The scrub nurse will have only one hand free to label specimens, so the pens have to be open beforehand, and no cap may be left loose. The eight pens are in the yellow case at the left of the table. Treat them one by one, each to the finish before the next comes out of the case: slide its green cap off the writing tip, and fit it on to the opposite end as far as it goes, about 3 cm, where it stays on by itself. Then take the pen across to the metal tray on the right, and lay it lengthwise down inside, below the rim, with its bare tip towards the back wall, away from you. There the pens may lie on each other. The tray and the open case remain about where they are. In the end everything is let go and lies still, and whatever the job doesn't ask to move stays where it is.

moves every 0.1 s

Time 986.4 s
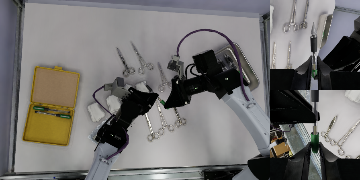C581 R550678253423559476546577543014 L543681267556549567534413535007

R481490525514499512490 L536494450494524494493
R481490525514499512490 L536494450494524494493
R481490525515499512490 L536494450494524494493
R481490526515499512490 L536494450494524494493
R481490526515499512490 L536494450495525494493
R481490526515499512490 L536494450495525494493
R481490525515499512490 L536493450495525494493
R484491521512499509490 L526494462496518495493
R487493516510499507490 L516495474497512497493
R488494514509499506490 L513495478498510497493
R492495510507499504490 L504496490499504499493
R495496505505499502490 L495496501501498500493
R496497503504499501490 L492497505501496500493
R496497503504499501490 L492497504501496500519
R495497503504499501490 L493496503501497500519
R496497503504499501490 L494496502501497500517
R496497503504499501490 L495495503
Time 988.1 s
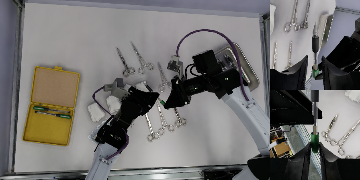C581 R550678253423559476546578543014 L543682267555549567534413536024

R496497504504500501490 L496494503
R496497504504500501490 L496494503
R496497503504500501490 L497494502
R510497506503500500490 L486489493501499500500
R524498510503501499490 L475485484
